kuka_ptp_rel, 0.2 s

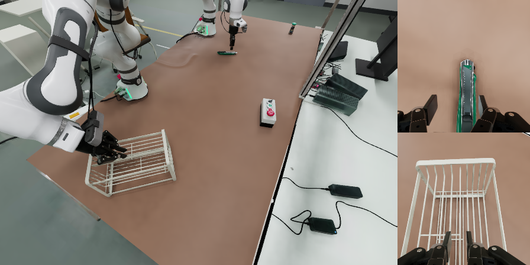R joints -18 26 -49 -108 52 104 -132, 395 -964 200, 38 38 -84, 69 -72 -1, 25. L joints -9 6 -27 -153 6 159 -68, 342 285 56, 1 0 -100, 46 -89 1, 62. Camera 814 -1086 757, -30 51 -80, 87 50 -1

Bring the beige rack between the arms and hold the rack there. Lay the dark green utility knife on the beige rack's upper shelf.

R: PTP_REL {A1 0.15, A2 0.72, A3 0.65, A4 -0.79, A5 0.93, A6 1.24, A7 -0.65}
R: GRIP(25.8)
L: PTP_REL {A1 -1.96, A2 3.40, A3 1.63, A4 1.32, A5 4.37, A6 1.51, A7 -4.37}
L: GRIP(61.8)
